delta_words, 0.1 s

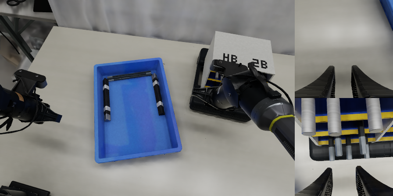R 208 525 283, 10 93 35, 96 0 -27, 28. L -293 519 237, 7 97 25, 96 1 -28, 20. Camera 654, 0 87 49, 100 0 0

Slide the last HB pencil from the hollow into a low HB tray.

R right 7 up 20 near 36 tipaway 5 tipright 1 open 12 L right 0 close 1
